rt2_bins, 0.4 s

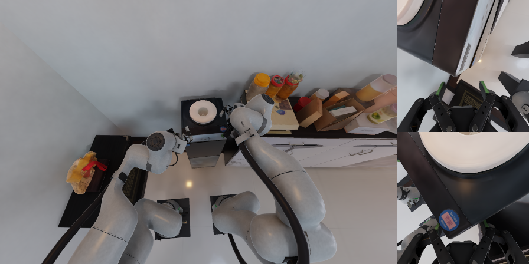R 440 -210 907, 4 38 -92, 82 -54 -19, 86. L 397 96 901, 40 -11 -91, -87 -35 -34, 86. Camera 61 -13 1662, 46 -3 -89, -7 -100 0

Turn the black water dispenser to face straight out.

0 121 117 122 128 129 128 1 133 120 123 128 128 135 0
